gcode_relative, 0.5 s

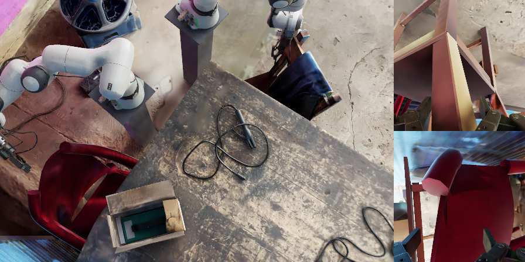R -135 -854 -75, 91 -1 -42, -42 1 -91, 88. L 408 483 -329, 38 -59 -71, 85 53 0, 70. Camera 671 -555 2015, -15 18 -97, 75 66 0

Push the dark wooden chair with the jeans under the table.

T2 G91 G1 X0.8 Y-10.7 Z0.8 A-0.9 B-0.4 C-0.1 S69.7
